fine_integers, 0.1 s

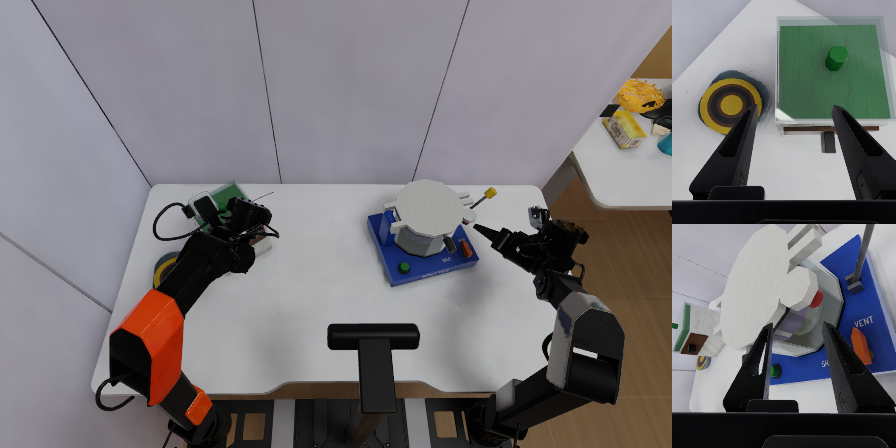R 388 -316 167, 76 53 -38, 12 -68 -73, 40. L 352 297 222, 64 46 -61, 59 -81 0, 60. Camera -81 49 943, 53 -2 -85, -1 -100 2
38803,-31644,16698,-20932,3031,-10343,3988,35243,29669,22204,-24726,-8122,-12111,5963

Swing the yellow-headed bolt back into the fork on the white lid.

41767,-34135,17657,-21810,1995,-9959,4110,35225,29678,22208,-24726,-8124,-12113,6022
